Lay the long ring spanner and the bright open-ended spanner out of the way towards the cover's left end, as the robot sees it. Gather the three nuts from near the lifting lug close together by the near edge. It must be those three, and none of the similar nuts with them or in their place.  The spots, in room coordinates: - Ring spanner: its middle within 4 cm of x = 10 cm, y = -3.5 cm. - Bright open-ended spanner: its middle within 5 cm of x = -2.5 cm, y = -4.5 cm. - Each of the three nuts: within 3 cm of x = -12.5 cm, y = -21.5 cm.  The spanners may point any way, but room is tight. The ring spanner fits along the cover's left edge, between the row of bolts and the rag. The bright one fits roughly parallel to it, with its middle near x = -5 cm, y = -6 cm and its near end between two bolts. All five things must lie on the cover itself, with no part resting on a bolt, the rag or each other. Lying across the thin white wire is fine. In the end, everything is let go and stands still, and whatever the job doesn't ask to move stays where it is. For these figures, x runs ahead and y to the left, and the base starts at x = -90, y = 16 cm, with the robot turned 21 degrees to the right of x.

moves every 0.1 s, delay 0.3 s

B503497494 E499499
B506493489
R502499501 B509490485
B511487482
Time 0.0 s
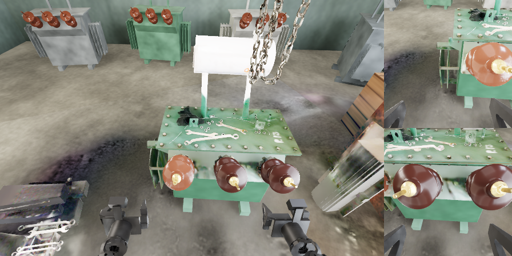C544 R569664322498539592600502502089e565649163 L446660321496536593600501503089e457649163 E500544

B512487481
B513486481
B513486481
B513486482
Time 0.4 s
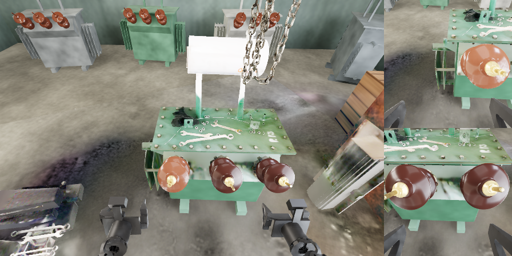C544 R571663325499539592600502500089e565648167 L448659327498536593600501502089e457648168 E500544

B513486482
B513486482
B513486482
B513486481
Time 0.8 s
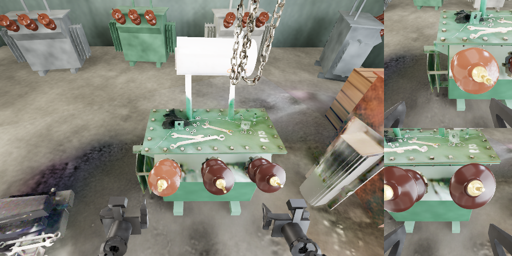C544 R573660321500539592600502500089e565645162 L450656323498536593600501502089e457645164 E500544

B513486481
B513486481
B513486482
B513486482
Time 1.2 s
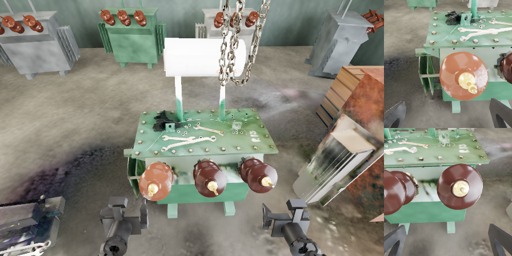C544 R571661326499539592600502500089e564646167 L448657328498536593600501502089e456646168 E500544

B513486482
B512486482
B512486481
B512486481
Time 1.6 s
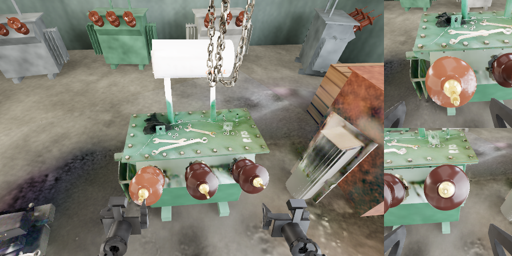C543 R577659324500539592600502499089e569644165 L454655326498536593600501501089e461644167 E500544

B513486481
B513486481
B513486482
B513486482
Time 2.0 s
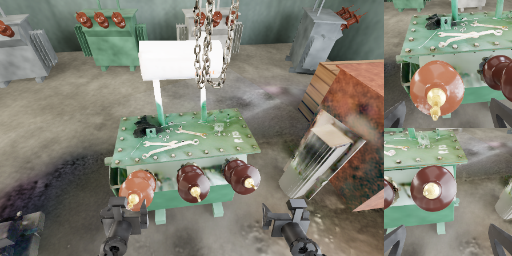C544 R570659322500539592600502499089e561643164 L446654325499536593600501501089e453643166 E500544

B513486482
B513487482
B513487482
B513487481
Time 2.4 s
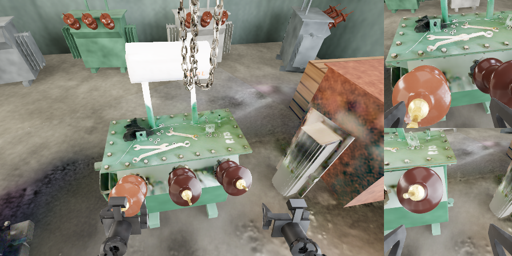C545 R572660319501539592600502498089e563645161 L449656322499536593600501500089e455645163 E500544

B513486481
B513486481
B513486481
B513486482
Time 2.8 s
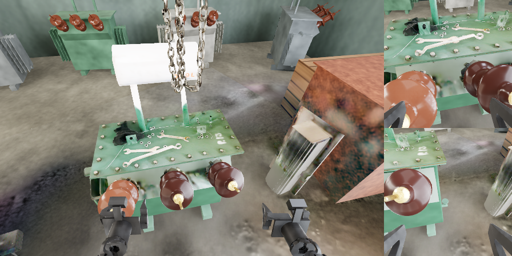C543 R576659324500539592600502500089e568644166 L453655326498536593600501501089e460644167 E500544

B513486482
B513486482
B513486482
B513486482
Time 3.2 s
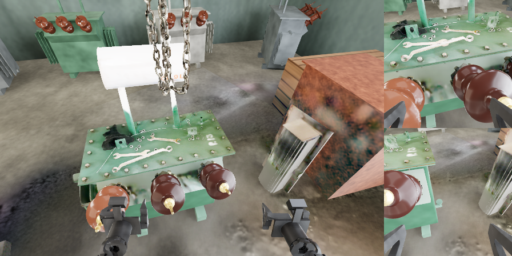C544 R576655324498539592600502501089e571640165 L453651324497536593600501503089e463640165 E500544

B513487482
B513487482
B513487481
B513486481
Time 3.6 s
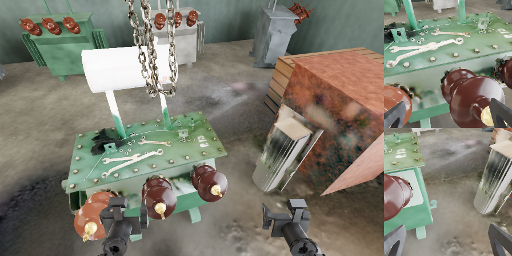C544 R575661322499539592600502500089e568646163 L452657324498536593600501502089e460646164 E500544

B513486481
B513486482
B513486482
B513486482
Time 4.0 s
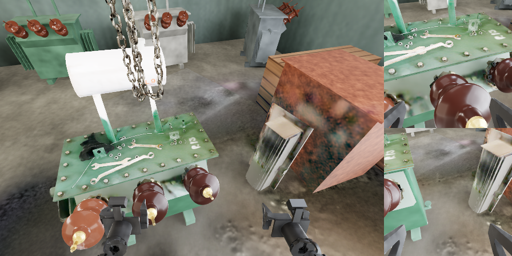C544 R576659323499539592600502500089e569644165 L453654325498536593600501502089e461643166 E500544

B513487482
B513487481
B513487481
B510490487
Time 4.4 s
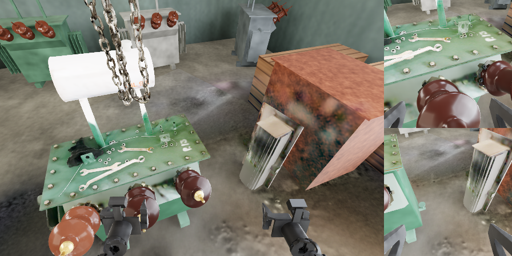C544 R574659324499539592600502500089e567644165 L451655326498536593600501502089e459644166 E500544

B507493493
B504496497
hold
hold
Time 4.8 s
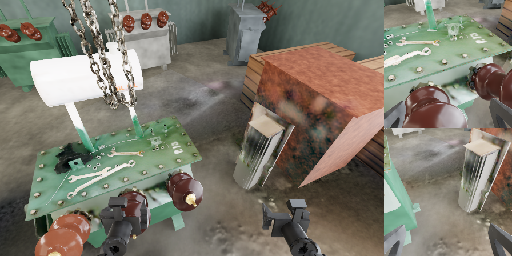C544 R574660324498539592600502501089e569645165 L451655324497536593600501503089e461644165 E500544

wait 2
L495502504498503501500
L489504509496505502500
L476508520491510505491
L466510528488514508491
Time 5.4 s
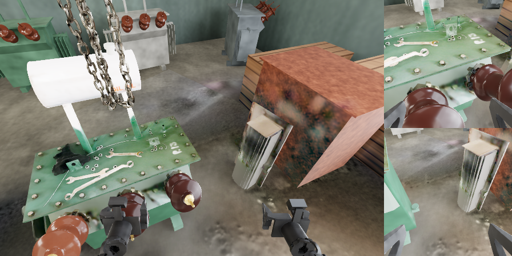C544 R570660324498539592600502501089e564645166 L447656325499537593600500501089e453645168 E500544

L458511535485519509488e410502553
L452513540483521510493e397492562
L446516544480524511488e385479572
L437518549477526513492e375465583
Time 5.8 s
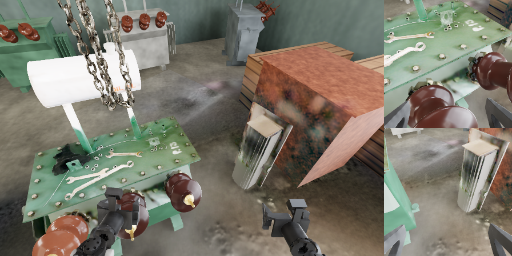C544 R570660324498539592600502501089e564645166 L439661332509549587599506486077e438647177 E500544

L428520554474529515488e367450596
L418521559471532516492e363434609
L408522563468534517488e364419622
L395522568466536520493e371407635
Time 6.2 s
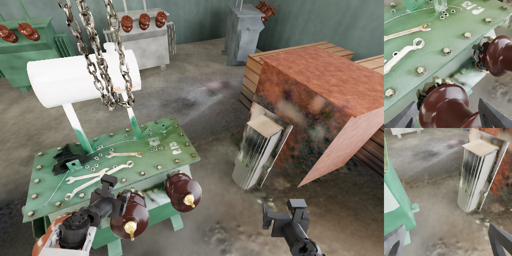C544 R570660324498539592600502501089e564645166 L431666340520560577594509468062e417644190 E500544

L381522572463538522489e384399647
L367520575462539524493e402396657
L363518570464536523491e421402650
L365514561466531522495e434409635
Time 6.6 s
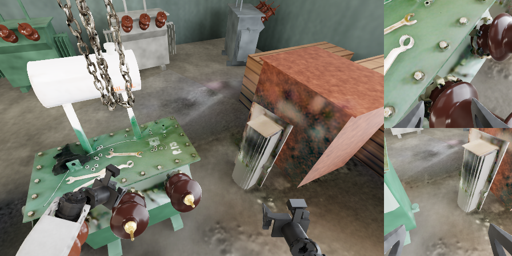C544 R570660324498539592600502501089e564645166 L429672348531570564586509449049e401639205 E500544

L360514557467529523500e448414631
L363510550469525522500e457421618
L370508542472521520500e466429604
L378506535475517518500e473437591
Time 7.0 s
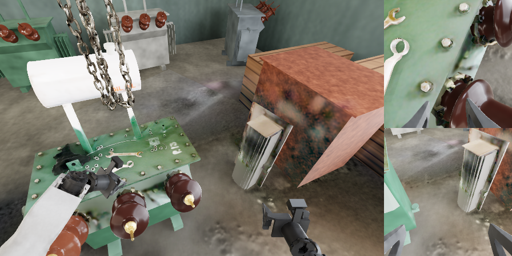C544 R570660324498539592600502501089e564645166 L424679358537580547573507432038e390630225 E500544

L389505528479514516500e479446576
L401505522482510514500e484455563
L416501517486507511500e487463549
L434496512490504509500e490471536
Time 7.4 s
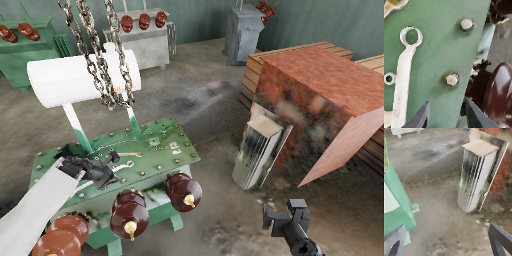C544 R570660324498539592600502501089e564645166 L412684365535588533563504423038e386623239 E500544

L453493509494502506500e493480523
L474491508498500503500e496489512
L494494504
hold
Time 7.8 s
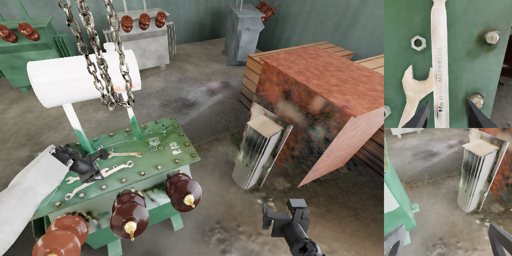C544 R570660324498539592600502501089e564645166 L392685368528594519558500418038e383616250 E500544

L502502498
L501502499
hold
hold
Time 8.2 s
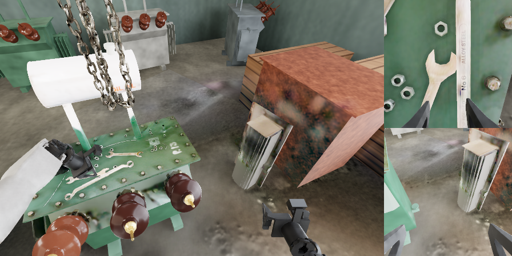C544 R570660324498539592600502501089e564645166 L390683370527594520558501419038e382613252 E500544

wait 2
L506503498
L510506495
L514512494
L515516494500499499500
L509516496
L504513498
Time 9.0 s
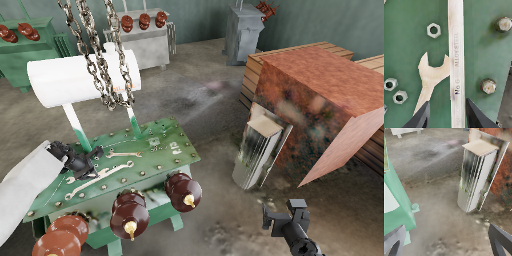C544 R570660324498539592600502501089e564645166 L392685368528594520558500418038e383614251 E500544

L499507500
L498503501
L498500502500500501461
L499499502500500501461
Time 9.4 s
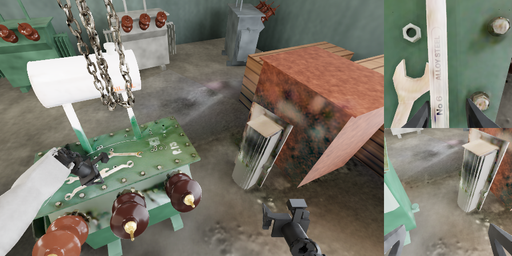C544 R570660324498539592600502501089e564645166 L396692366529594518558498419038e384617250 E500544

L499498502501499500477
L499498502501499500483
L500499501500500500483
L500498502500500500483
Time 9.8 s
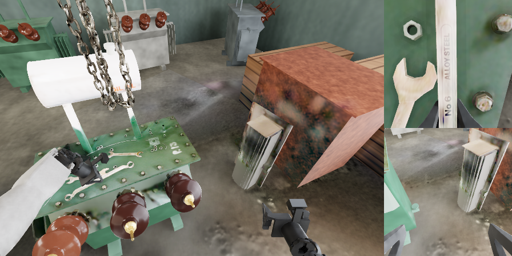C544 R570660324498539592600502501089e564645166 L396692366528594519558499419017e385617250 E500544

L498490502
L497480504
L495466498
L489454495
L485458492
L484469492
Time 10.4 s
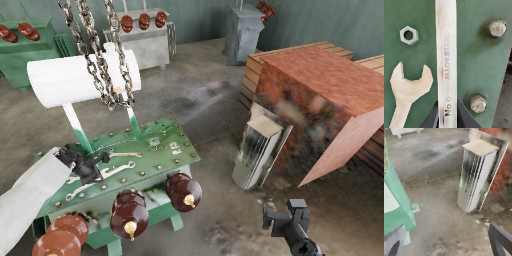C544 R570660324498539592600502501089e564645166 L398689366529594518558498418017e384616250 E500544

L492486494
L498495497
hold
hold
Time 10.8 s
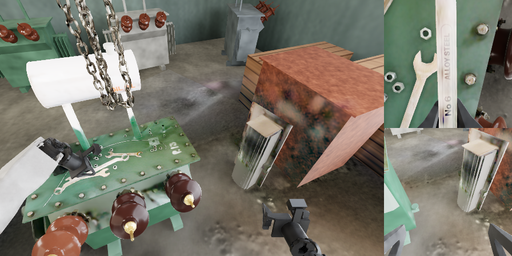C544 R570660324498539592600502501089e564645166 L393674364528594519558500419017e377611246 E500544

L500497501
L500496501
L500497501
L499498501
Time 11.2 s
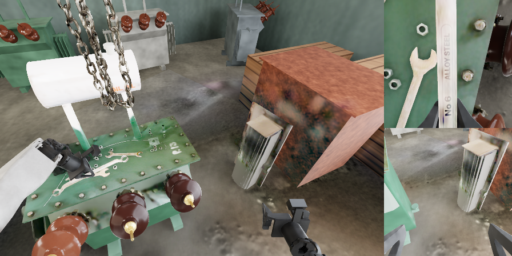C544 R570660324498539592600502501089e564645166 L393676363528594519558499419017e377610245 E500544

hold
hold
hold
hold
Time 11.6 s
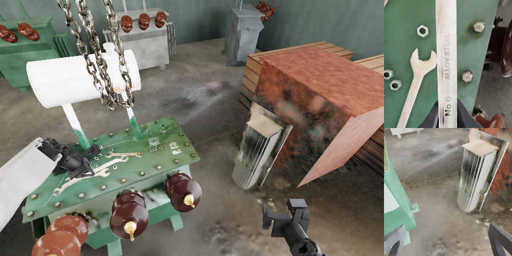C544 R570660324498539592600502501089e564645166 L393675363528594519558499419017e376610245 E500544

L492500498500497500490
L484499495500495500490
L467500489500489501490
L450501484500484502490
L440500481500482502490
L438503477498481502490
L441506478498480501490
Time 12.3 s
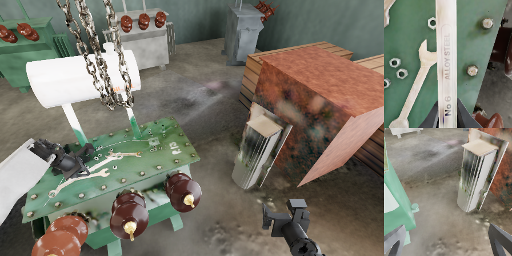C544 R570660324498539592600502501089e564645166 L384673362526593524569499428017e374609241 E500544

L444505482499481501490
L453508491499479501490
L460510499499476501490
L470512510500475500490
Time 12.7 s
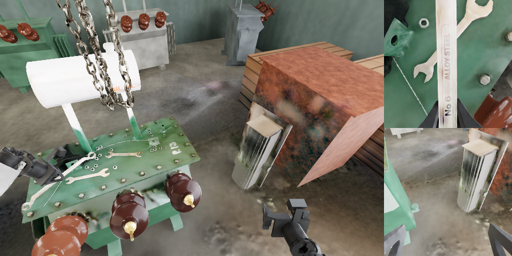C544 R570660324498539592600502501089e564645166 L363673356519594529585500447017e371608235 E500544

L483516515500475498490
L485517518500474498490
L484514520500474498490
L470508519500470499490e480459527
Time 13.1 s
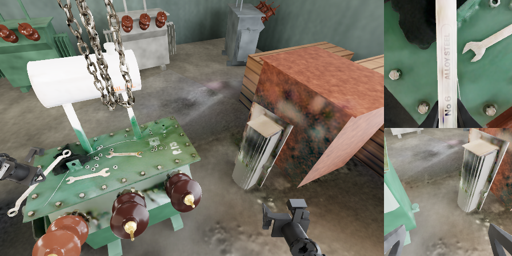C544 R570660324498539592600502501089e564645166 L343676357503594533599502484017e374611237 E500544

L445501522500461503490e489465536
L442504520499461504490e501478540
L452512519499463502490e513492543
L468520514499472501490e517499537
